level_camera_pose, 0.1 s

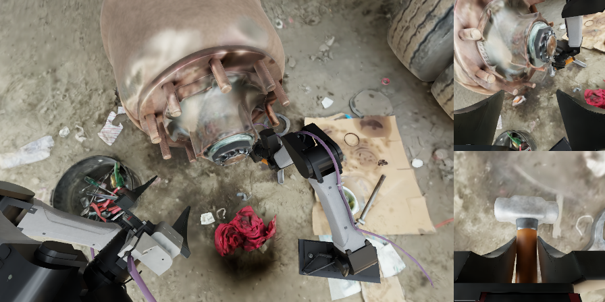R 70 933 333, -54 70 47, 66 0 75, 33. L -128 409 57, 55 25 79, 65 47 -60, 87. Camera 1042, -4 94 34, 100 4 0
R518733333446570547566500575033 L468602264555525579565547440087

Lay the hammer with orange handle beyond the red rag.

R508737332434565538552503586000
